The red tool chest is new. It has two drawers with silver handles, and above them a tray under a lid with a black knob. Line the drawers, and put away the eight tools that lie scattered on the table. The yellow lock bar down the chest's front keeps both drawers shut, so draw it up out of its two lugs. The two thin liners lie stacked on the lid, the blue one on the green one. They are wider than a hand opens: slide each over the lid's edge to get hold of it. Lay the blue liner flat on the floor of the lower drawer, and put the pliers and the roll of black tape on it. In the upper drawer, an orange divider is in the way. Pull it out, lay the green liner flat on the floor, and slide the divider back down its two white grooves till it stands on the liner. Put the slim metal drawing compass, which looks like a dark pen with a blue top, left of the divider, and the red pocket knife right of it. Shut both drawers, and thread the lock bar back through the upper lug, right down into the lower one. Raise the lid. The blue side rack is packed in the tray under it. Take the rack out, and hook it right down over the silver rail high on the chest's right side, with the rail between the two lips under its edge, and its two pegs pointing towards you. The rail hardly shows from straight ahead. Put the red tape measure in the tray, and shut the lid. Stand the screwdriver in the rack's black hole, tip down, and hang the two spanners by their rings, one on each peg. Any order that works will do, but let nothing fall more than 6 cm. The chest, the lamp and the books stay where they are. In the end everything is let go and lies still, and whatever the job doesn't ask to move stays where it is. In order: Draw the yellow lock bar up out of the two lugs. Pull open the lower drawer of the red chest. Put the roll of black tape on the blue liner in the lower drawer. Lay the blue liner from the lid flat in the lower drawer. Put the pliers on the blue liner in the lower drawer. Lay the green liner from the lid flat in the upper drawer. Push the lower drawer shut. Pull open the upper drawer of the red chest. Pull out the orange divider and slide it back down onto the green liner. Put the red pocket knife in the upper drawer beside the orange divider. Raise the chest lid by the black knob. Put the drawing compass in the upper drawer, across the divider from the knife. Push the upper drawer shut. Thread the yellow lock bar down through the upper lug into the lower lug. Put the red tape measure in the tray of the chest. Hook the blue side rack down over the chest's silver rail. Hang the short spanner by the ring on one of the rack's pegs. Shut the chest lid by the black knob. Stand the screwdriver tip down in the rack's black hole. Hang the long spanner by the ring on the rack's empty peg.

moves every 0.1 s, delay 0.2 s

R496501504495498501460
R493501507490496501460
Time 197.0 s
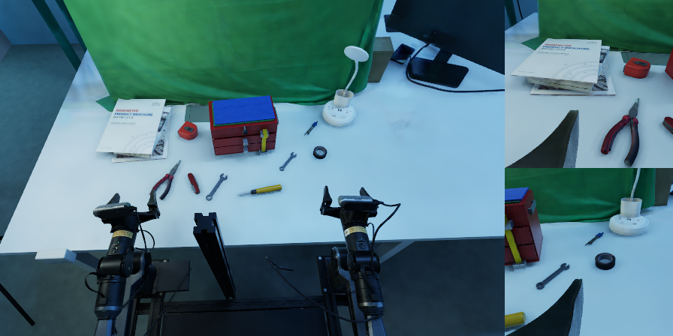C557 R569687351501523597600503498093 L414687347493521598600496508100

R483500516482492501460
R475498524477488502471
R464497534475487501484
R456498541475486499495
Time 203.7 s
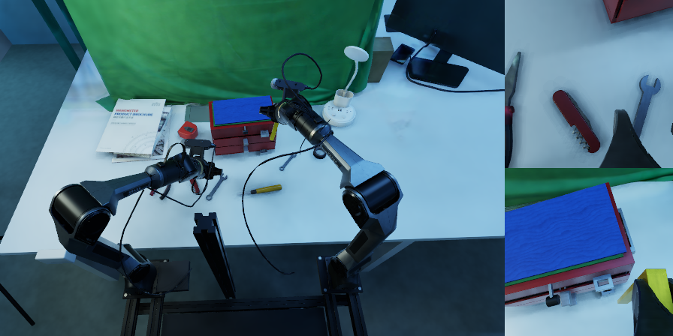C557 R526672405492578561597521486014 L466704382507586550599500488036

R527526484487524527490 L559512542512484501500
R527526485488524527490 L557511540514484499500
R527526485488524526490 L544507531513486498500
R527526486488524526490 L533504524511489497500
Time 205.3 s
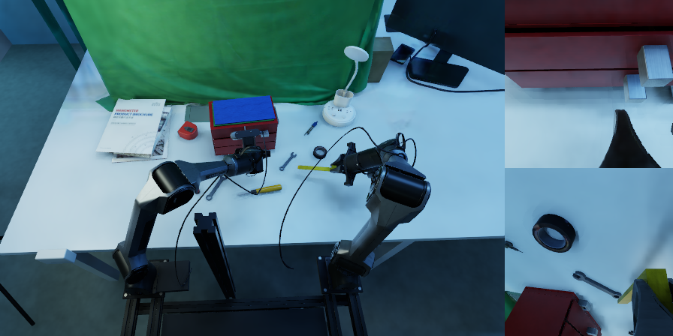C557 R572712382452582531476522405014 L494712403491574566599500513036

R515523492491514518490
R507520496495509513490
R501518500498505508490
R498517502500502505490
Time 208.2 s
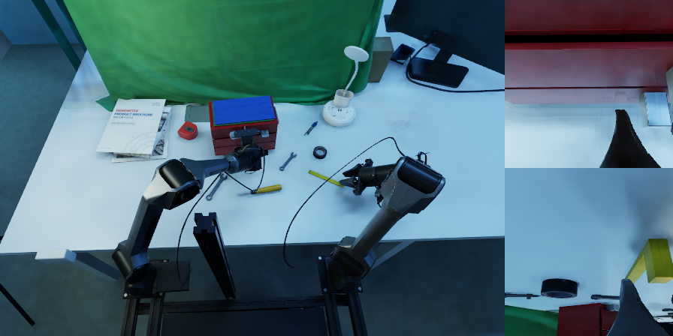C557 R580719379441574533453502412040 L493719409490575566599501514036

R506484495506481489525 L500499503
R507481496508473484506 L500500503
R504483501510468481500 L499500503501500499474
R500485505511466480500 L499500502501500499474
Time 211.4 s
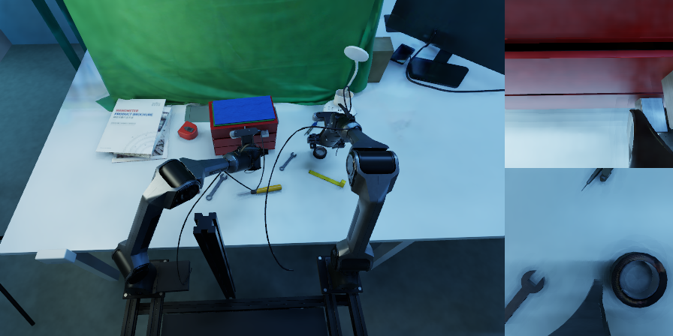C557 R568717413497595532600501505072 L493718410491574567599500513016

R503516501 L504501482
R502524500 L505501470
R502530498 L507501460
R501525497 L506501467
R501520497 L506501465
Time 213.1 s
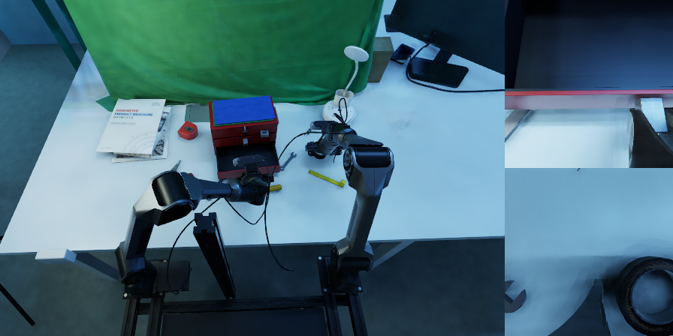C557 R568728413497594533600501506072 L497718381492574567599499513016

L504501486
L503500489
L503500491
L503501493
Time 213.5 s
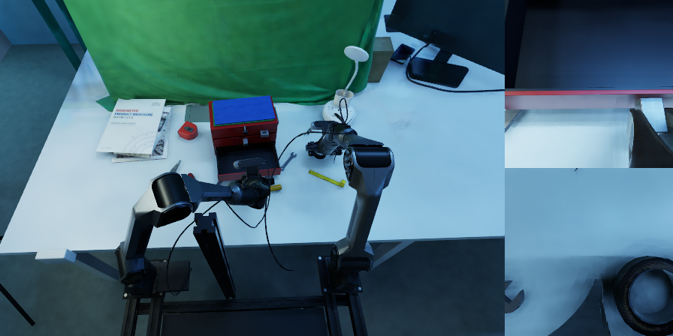C557 R568728413498594533600501505072 L498718379491574567599499513016

R500500500500500500460 L503500494
R500500500500500500460 L503500494
R500500501500500500460 L503501494
R500500500500500500460 L502500495
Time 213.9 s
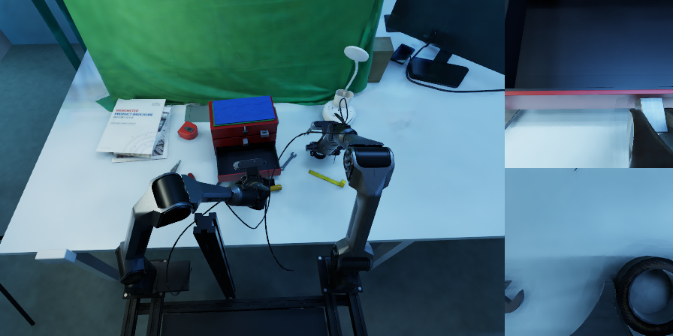C557 R568728413498594533600501505052 L498718379491574567599500513016

R500500500500500500460 L502500497
R500500500500500500460 L502500498
L502500499
hold
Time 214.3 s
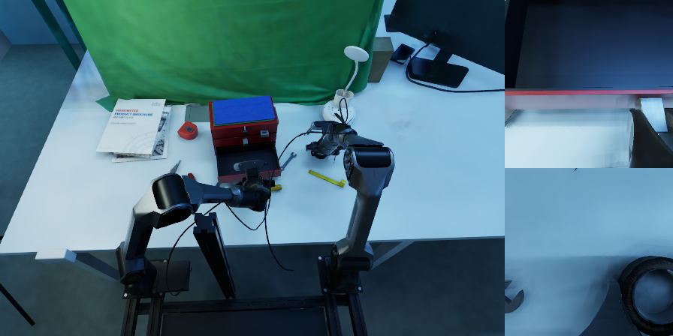C557 R568728413498594533600501505052 L498718377491574567599500514016

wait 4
R499491500 L501500500499501500518
R499482500 L501500500499501500518
R492469504502496499490 L501500501499500500511
R485455509505492498490 L499499503
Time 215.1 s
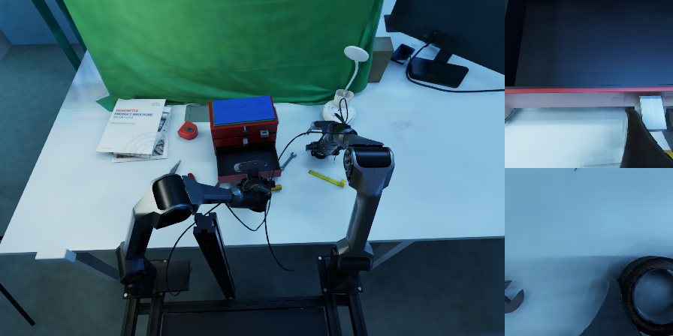C557 R568727412497595532600501505052 L499719376491574566599500512032

R476448514509487496490 L499491496
R470447516511484495490 L499484489
R473457513509485495490 L499476485501501501500
R479465510507488496490 L498471485501503502500
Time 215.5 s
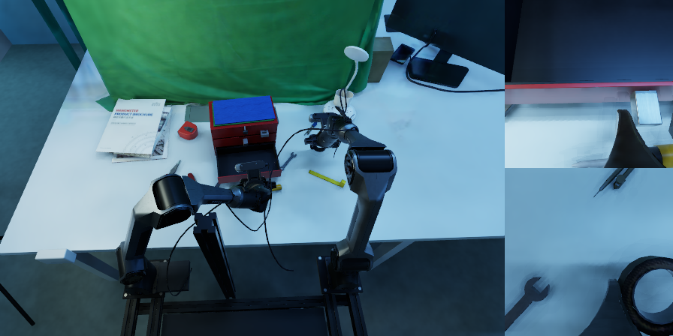C557 R563715416495592539599499515052 L499717375492575566599500512033

R488477506504492497490 L494470501500510508500
R494485503503496498490 L489472515500518515500
R496489501502497499490 L487471527500524520540
R497490501 L486469533500527521540
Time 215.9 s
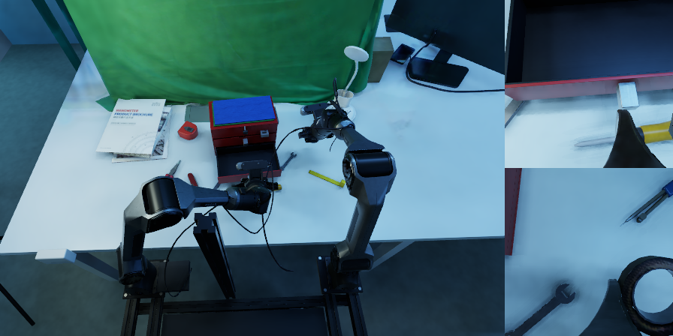C557 R558709419494590543597495524052 L499707374495574567599510497041

R497490501 L488469534500528520540
R497491501 L489469533500529520532
R497492501 L490472532500529520518
R498494501 L491474531499529519506
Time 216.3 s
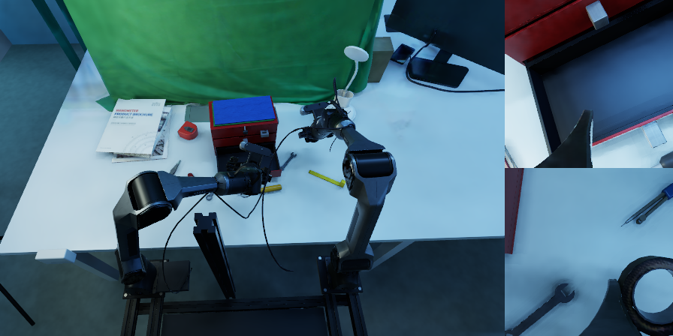C557 R558708419494590544597495525052 L495698385498575566588533466096

R499497501 L491477531499528519500
L491478531499528519500
L490481532500528518500
L490483534500527518500
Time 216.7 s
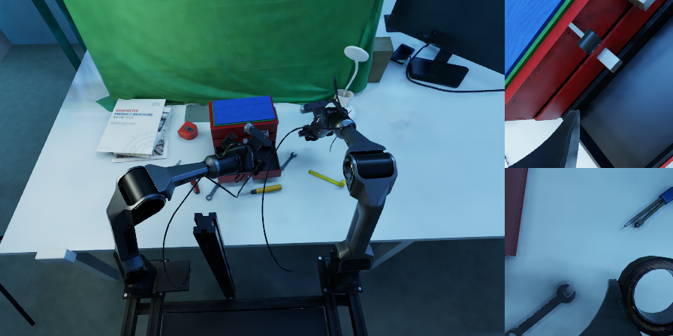C557 R558706419493590544597495526052 L492692394501577564567547442099

L489488537500527518500
L489493538500527518500
L488501539499527520500
L488505540499528520500
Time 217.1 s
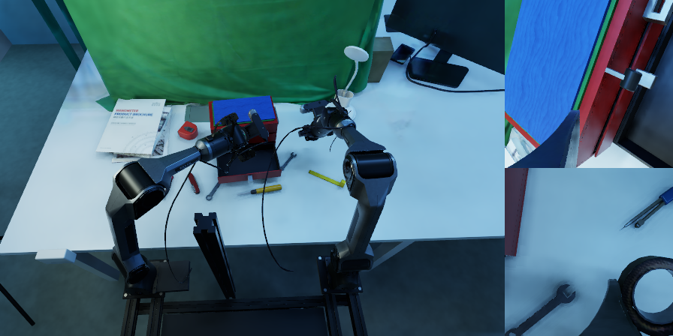C557 R558706419493590544597495526052 L489687405505578562535556425099

L489506535499526519500
L489508530498523517500
L491511520498516512500
L493515513498510508500
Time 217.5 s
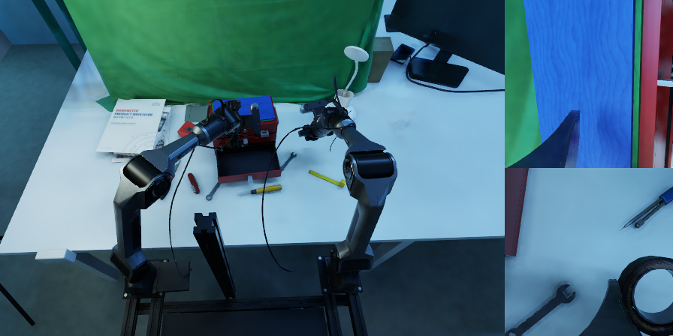C557 R558706419493590544596495526052 L485688418507581558496559419099

L496517505499504504500
L499517502
L500512501
L499509501
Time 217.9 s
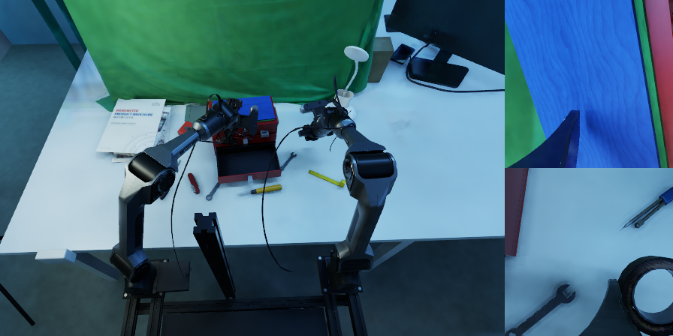C557 R558706419493590544596495526052 L485692419507582557488557419099

L499507501
L499506501
L499506501
L498505501
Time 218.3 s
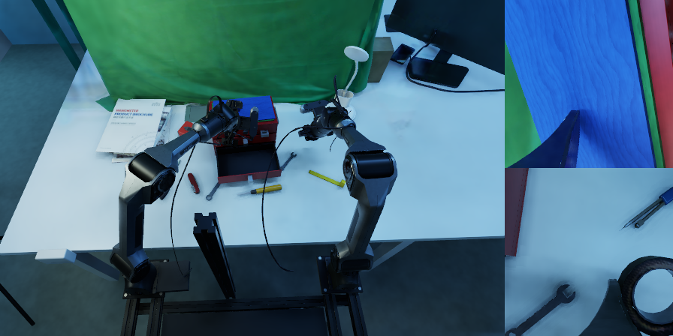C557 R558706419493590544596495526052 L485693419507582557488557419099

L498503500
L498502500
L498502500
L498502500
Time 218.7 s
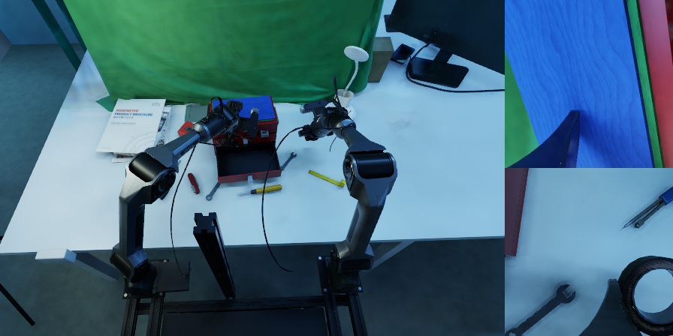C557 R558706419493590544596495526052 L485694419507582557488557419099

L498502500
L499501500
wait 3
L500503494
L502506488
L502506481
L503505474
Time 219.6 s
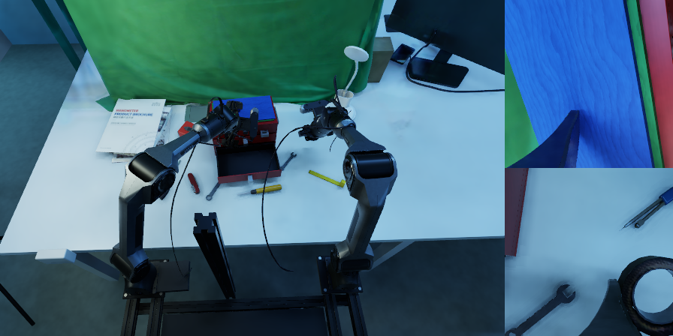C557 R558706419493590544596495526052 L485694419508581558488558420099

L505504471
L506504470
L506505473
L506505475
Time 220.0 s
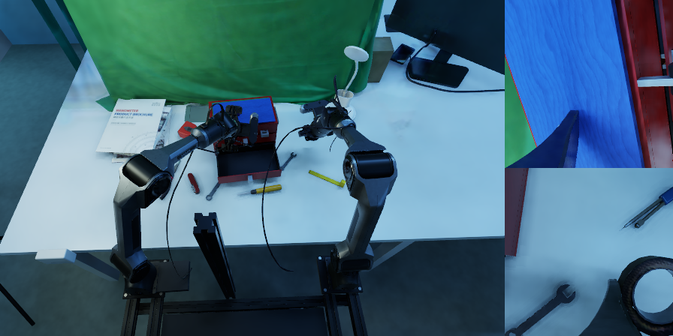C557 R558706419493590544596495526052 L485694412507581559489559420100

L505504482
L505504487
L504504490498502501500
L504504491498502501500
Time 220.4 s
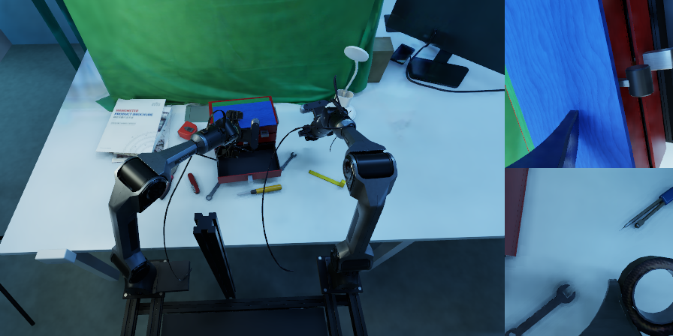C557 R558706419493590544596495526052 L485694409507581559489559420100

L504496491498502501500
L504488491498502501500
L503482492
L503476495
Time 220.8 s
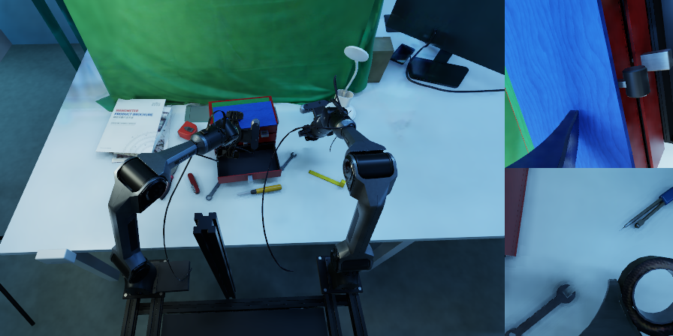C557 R558706419493590544596495526052 L486694407506582557488557419100

L504478498
L504480501
L505482502503500497500
L505483502503500497500
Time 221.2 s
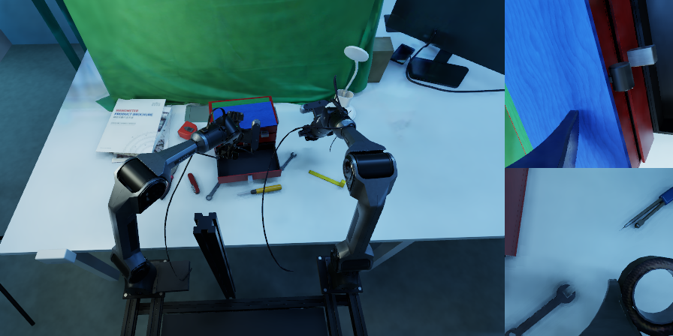C557 R558706419493590544596495526052 L485693405505584554486554417100

L505483502503500497500
L505483502503501497500
L504486502502500497500
L502491501
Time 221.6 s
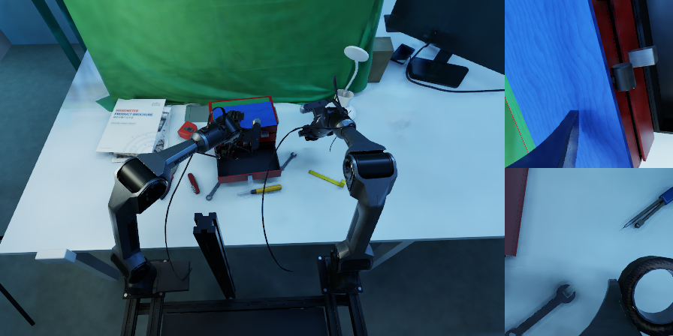C557 R558706419493590544596495526052 L486691406505583555487555418100

L501496501
hold
hold
hold
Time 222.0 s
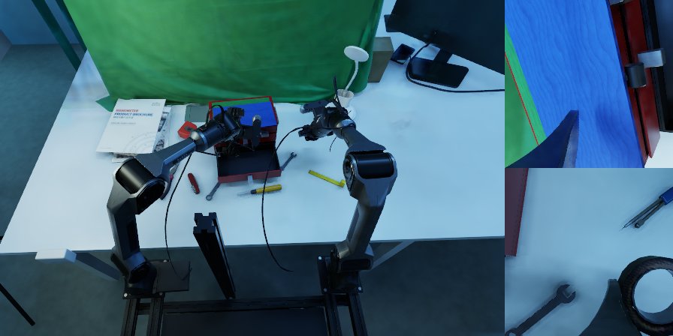C557 R558706419493590544596495526052 L486688406507582556488557418100

hold
L499501501501504498460
L499501501501508495460
L499501502506513487460
L498502503511517481464
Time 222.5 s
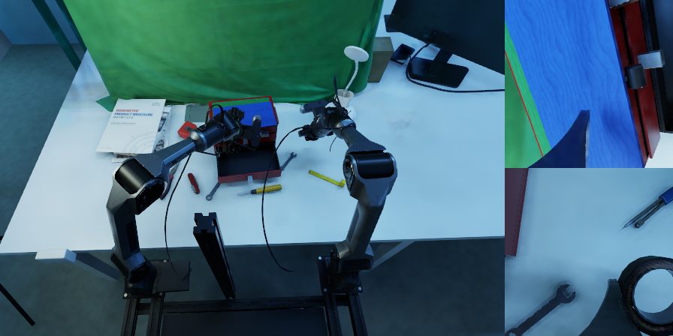C557 R558706419493590544596495526052 L487688406511582556486557419066

L499501504518516478478
L500499504522514477493
L500497504526510479500
L499496505529506482500
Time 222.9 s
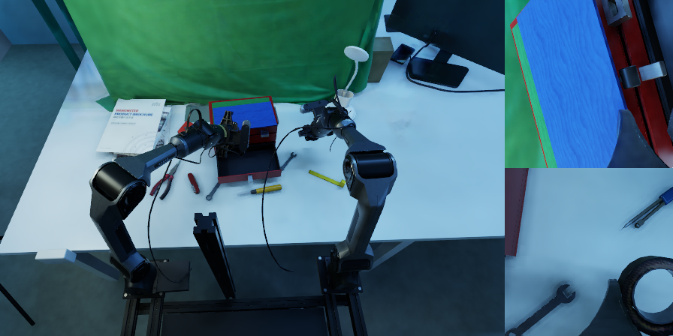C557 R558706419493590544596495526052 L487689405541564564487574434031

L498495505532501485500
L497494504534498488500
L495495504535494493500
L496500502535492497500
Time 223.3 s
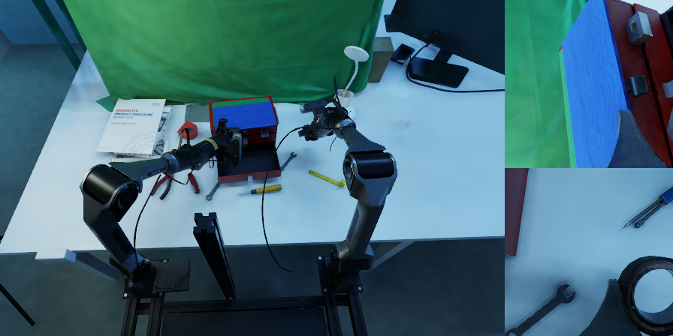C557 R558706419493590544596495526052 L487686406552531580498594465031

L496502501529491501500
L495502502524491502500
L498502508514494501500
L501504515507496501500
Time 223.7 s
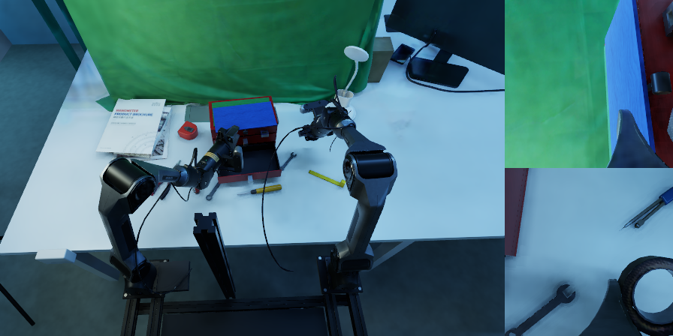C557 R558706419493590544596495526052 L487686407546505589499600495031

L502504512
L499503508
L497504504
L497505503
